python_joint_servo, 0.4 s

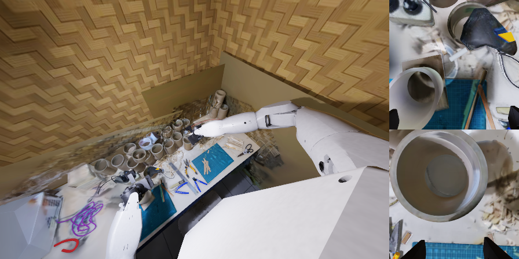R joints -49 -52 87 94 -111 -29 -46, 537 -225 173, 28 2 -96, 7 -100 0, 46. L joints -9 33 -21 -116 78 54 -59, 442 213 229, 42 0 -91, 0 -100 0, 89. Torso joints -132. Base. Head -35 56. Camera 184 14 944, 46 -33 -82, -58 -81 0
right.servo_j([-0.852, -0.904, 1.512, 1.647, -1.940, -0.504, -0.810])
right.gripper.move(0.046)
left.servo_j([-0.153, 0.568, -0.365, -2.023, 1.355, 0.945, -1.036])
left.gripper.move(0.089)
torso.move(-0.132)
base.move(0.000, 0.000, 0.000)
head.move(-0.614, 0.969)

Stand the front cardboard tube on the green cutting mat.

right.servo_j([-0.878, -0.884, 1.508, 1.581, -1.958, -0.572, -0.780])
right.gripper.move(0.040)
head.move(-0.614, 0.971)
